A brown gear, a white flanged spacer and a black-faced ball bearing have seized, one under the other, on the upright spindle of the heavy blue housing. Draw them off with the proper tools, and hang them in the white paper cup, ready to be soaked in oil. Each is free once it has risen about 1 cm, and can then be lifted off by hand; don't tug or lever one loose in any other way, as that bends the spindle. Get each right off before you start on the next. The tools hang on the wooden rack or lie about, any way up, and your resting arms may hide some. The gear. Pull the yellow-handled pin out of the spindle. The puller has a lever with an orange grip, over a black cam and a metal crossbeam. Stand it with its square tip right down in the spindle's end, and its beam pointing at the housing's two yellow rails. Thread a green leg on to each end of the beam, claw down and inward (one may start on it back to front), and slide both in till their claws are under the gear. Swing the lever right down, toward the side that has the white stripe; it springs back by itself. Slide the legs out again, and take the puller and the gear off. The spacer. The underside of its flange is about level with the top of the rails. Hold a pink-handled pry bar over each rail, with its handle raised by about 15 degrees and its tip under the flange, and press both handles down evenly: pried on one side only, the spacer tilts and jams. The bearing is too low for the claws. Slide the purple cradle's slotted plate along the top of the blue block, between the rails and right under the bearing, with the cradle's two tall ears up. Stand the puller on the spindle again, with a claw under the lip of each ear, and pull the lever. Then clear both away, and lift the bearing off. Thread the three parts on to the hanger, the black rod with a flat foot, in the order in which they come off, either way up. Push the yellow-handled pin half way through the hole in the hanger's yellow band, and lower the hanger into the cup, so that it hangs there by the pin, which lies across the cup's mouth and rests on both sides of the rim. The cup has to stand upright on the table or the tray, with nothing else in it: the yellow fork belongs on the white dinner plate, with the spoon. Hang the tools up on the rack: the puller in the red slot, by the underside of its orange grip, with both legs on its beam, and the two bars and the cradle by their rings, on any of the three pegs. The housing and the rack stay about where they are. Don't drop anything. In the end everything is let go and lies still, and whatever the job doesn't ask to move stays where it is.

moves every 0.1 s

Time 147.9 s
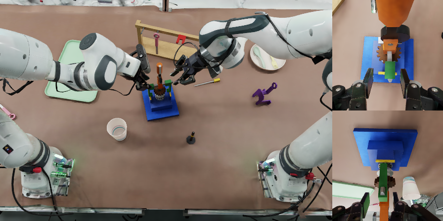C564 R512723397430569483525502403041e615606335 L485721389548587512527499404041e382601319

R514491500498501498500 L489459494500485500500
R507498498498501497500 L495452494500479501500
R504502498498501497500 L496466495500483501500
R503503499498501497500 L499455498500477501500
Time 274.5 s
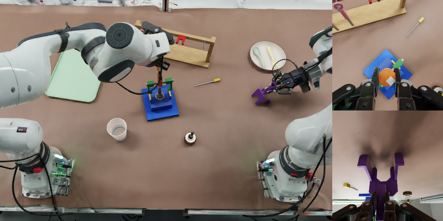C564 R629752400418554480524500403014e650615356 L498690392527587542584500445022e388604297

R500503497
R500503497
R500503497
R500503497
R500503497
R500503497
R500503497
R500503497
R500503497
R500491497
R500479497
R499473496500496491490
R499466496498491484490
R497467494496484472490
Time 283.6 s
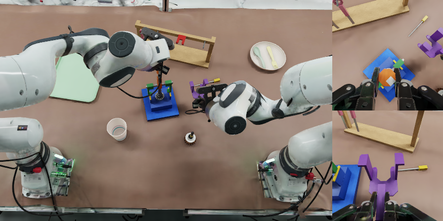C564 R545738381486573567598500521014e620601308 L497696392526586544585502447022e390604297

hold
hold
R490501490499501500490 L501500500499501500529
R481501480498501499490 L501500500499501500529
R464502463496501499490 L501500500499501500529
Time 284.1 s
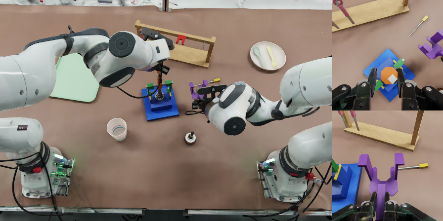C564 R543738378486573566598501520014e619601307 L497696392526586544585502447037e390604297

R450503450495500498490 L501500500499501499520
R437504445496498497490 L501500500499500499508
R431509443495497497490
R430523452496498497490 L498491493
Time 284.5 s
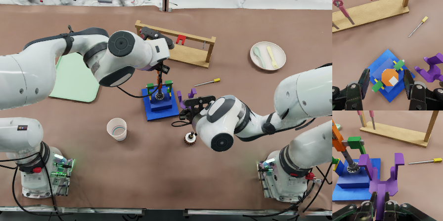C564 R527734364482571568597503523014e617602309 L497696392526586544585501447051e389604297

R431536463495500497490 L495481488
R438546473495502497490 L493469488495497501500
R442551480494502498490 L489461488491493502500
R455550493494503497490 L490457502482484504500
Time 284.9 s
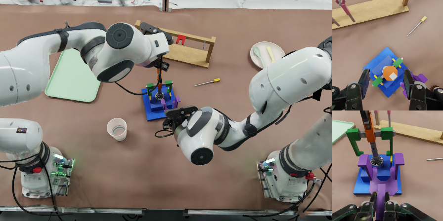C564 R512738358481570569597503524014e607606325 L496691391525588541586499449051e387604297

R466544505495503497490 L492456515475477505500
R477534514496503497490 L496471527468471505500
R483526518497502498490 L503488533464471504500
R489519512498502498490 L509500529469478500500
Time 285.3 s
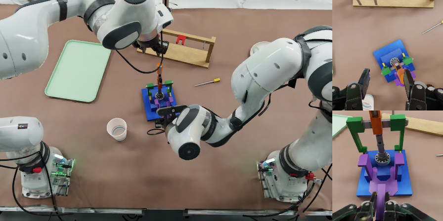C564 R505746362482572567597504522014e598613338 L490681400506597525598500478051e389603313

R493515504499501497490 L515518522466478497462
R495514498498500497490 L514531514463476498462
R496514496498500497490 L513538505464475500464
R496514495498500497490 L514539499466477502480
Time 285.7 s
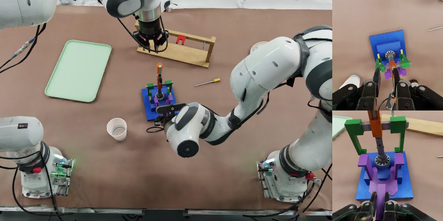C564 R504746364482572567598504521014e598614338 L491691408505600495600495506016e385609347

R496514495498500497490 L515530489473483502494
R496514495498500497490 L514517481480488503500
R496514495498500497490 L513501472488493502500
R496514495498500497490 L511489466494497502500
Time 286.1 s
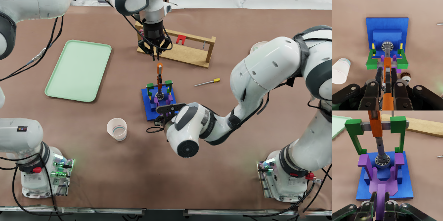C564 R504746364482572567598504521014e598614339 L494702406506597477598499521013e387618362

R496514496498500497490 L507483470497500501500
R497513497499500497490 L504482474
R498511498499500497490 L500483480
R499507499 L497485483
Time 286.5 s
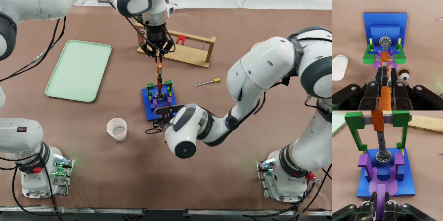C564 R503748363483573566598504521014e596616341 L496701403506597477598499521013e388618362

R500505500 L496486484
R501503501 L496486484
R501503501 L496486484
R501503501 L496486484
R501503501 L496486484
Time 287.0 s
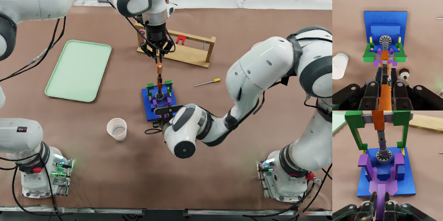C564 R503749363483574566598504521014e596616341 L496700402506597475598500521013e388617361

R501503501 L496487487
R502503501 L497490491
R501503500 L498495495
R501503500 L499500496
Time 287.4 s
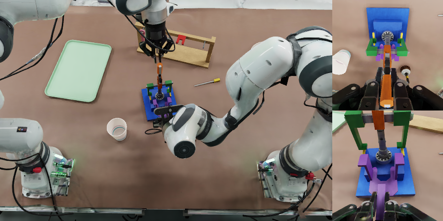C564 R503749363484574566598503521014e596616341 L496697400505597476598501521013e388615359

R500502500 L499502497
L499503497
L500503497
L500503497
L500503498
L500503498
L500502498
L500502498
L500502498
L500502498
L500502498
L500502498
L499502499
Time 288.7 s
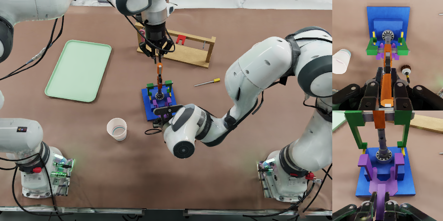C564 R503749363484574566598502521014e595617342 L496697399505597475598501521013e388615358

hold
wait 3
R501501502
R500503504
R499505506
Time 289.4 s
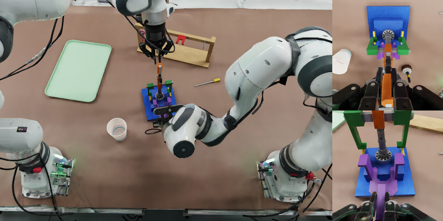C564 R503750363484574566598502521014e595617342 L495697399505597475598501520013e388615358

R498506507
R498505505
R497504503
R496502504
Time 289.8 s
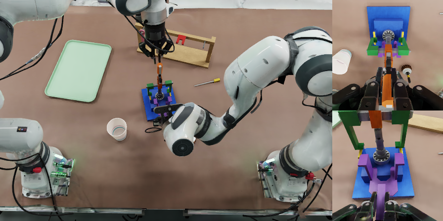C564 R503751365486574566598501520014e595618343 L495697400505597475598501520013e388615358

R495501506
R496501507
R495501509
R495502509
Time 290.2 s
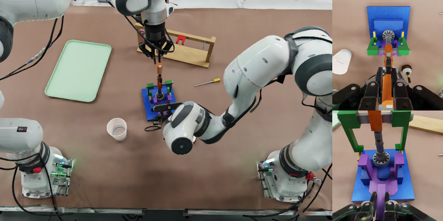C564 R503750367486574566598501520014e595618343 L495697399505597475598501520013e388615358

R495502508
R495502509
R495502509
R495502508
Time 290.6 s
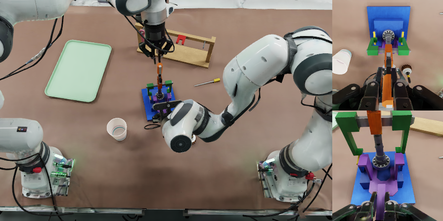C564 R503751369486573567598501520014e595618344 L495697399505597475598501520013e388615358

R495502509
R494502509499498501490
R495502509
R495502510
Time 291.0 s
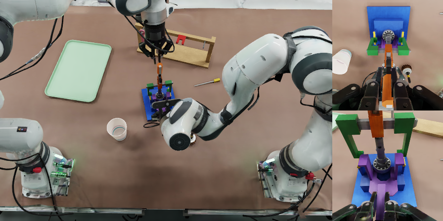C564 R502750371486573567598500520014e594619344 L495697399505597475598501520013e388615358

R496502512
R496502513
R495502516
R500500500500500500490
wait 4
R500500497
R501501494499499501490
R501501493
R501501491
R502501489
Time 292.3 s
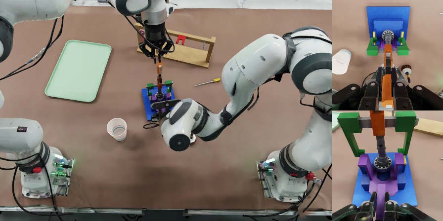C564 R501751370486573566598500521014e594619344 L495697400505597475598500520013e388615358

R503501489499498501490
R504501491
R505501493
R504501498
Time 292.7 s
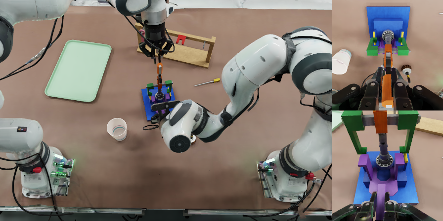C564 R501751368485574566598500521014e594619344 L495697400505597475598500520013e388615358

R503501501
R503501502
R502501505
R502501508
R501501509
R501501512
R499501513
R498500512
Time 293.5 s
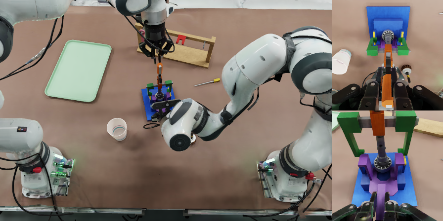C564 R502751370486573567598500521014e594619345 L495697400505597475598500520013e388615358

R497500512
R496500512
R496500512
R496500513
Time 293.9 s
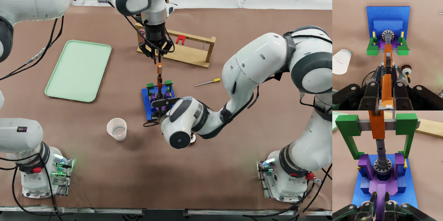C564 R501751372485573566598500521014e595619345 L495697400505597475598500520013e388615358

R496501514
R497501514
R497501515
R496501515
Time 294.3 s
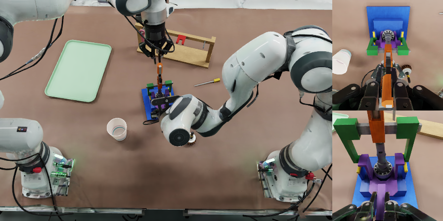C564 R501751375485573566598500521014e595619346 L495697400505597475598500520013e388615358

R496501514
R497501512
R498501509
R498501507
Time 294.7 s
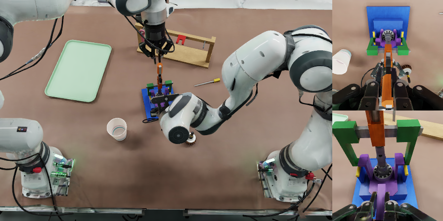C564 R500751376485573566598500521014e595620346 L495697400505597475598500520013e388615358

R498501506
R498501506
R498501506
R498501506
R498501505
R499501503
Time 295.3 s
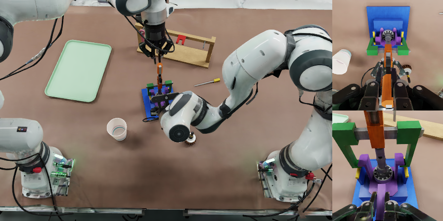C564 R500751377484574566598501522014e595620347 L495697400505597475598500520013e388615358

R499501502
R499501502
R499501502
R499501502
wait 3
R499501502500500501529
